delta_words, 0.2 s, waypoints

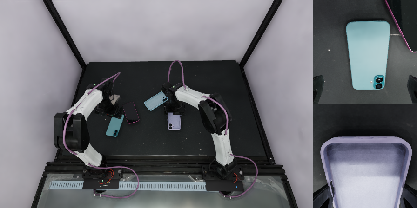R 79 921 481, 0 100 -1, 100 0 -2, 76. L -275 851 443, 0 100 0, 97 0 -24, 93. Camera 940, -3 86 52, 100 3 0

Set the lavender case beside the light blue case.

R up 2 near 1 tipaway 0 close 6 L right 3 down 4 away 1 ccw 1 open 1
